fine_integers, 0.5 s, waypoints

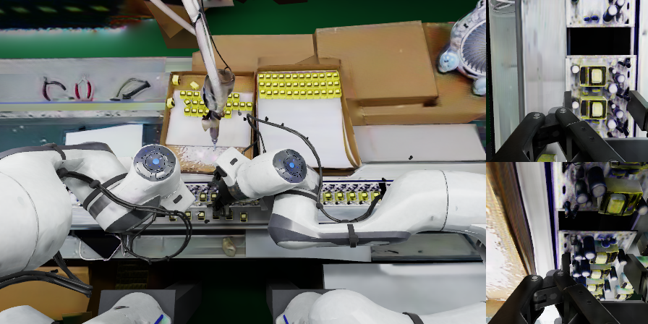R 329 42 -11, 0 54 -84, -100 -1 0, 58. L 328 182 -12, 0 25 -97, 100 1 0, 58. Camera 191 -54 762, 29 1 -96, 0 -100 -1
32891,4161,-1115,-19099,18905,5548,5781,32848,18235,-1223,-20746,-21025,-2586,5812

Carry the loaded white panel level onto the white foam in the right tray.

32904,1840,6115,-19178,18953,5537,1766,32707,15916,5930,-20683,-20993,-2546,1805
